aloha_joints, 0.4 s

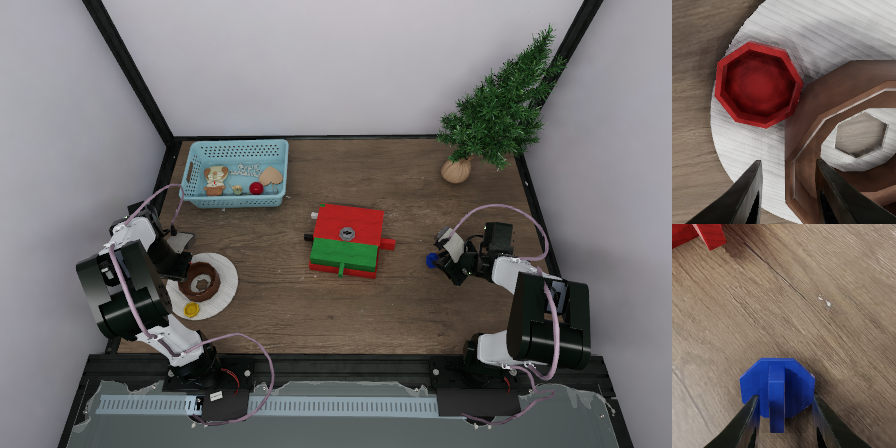R joints -12 80 27 -11 -35 -50, 279 -263 32, 47 49 -73, 73 -69 0, 28. L joints 25 94 55 -52 0 36, 235 419 43, -1 0 -100, -17 -99 0, 28. Camera -168 -8 952, 52 2 -85, 0 -100 -2
[0.443, 1.638, 0.968, -0.916, 0.007, 0.623, 0.30, -0.201, 1.400, 0.479, -0.187, -0.611, -0.877, 0.30]

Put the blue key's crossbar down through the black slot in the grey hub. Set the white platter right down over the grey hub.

[0.443, 1.648, 0.959, -0.890, 0.012, 0.623, 0.29, -0.179, 1.414, 0.450, -0.120, -0.599, -0.844, 0.30]
